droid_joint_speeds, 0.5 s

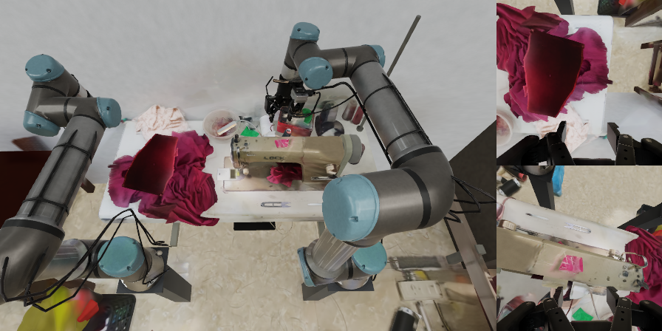R joints 99 -87 88 -84 -81 -5, 448 -128 319, -14 14 -98, -22 96 17, 64. L joints 89 -106 111 -109 -90 -1, 441 498 310, 24 0 -97, 0 100 0, 60. Camera -200 -9 1072, 52 0 -86, -1 -100 0

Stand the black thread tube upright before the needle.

[-0.10, 0.33, -0.02, -0.24, -0.08, -0.13, 0.20, 0.00, 0.00, 0.00, 0.00, 0.00, 0.00, 0.32]
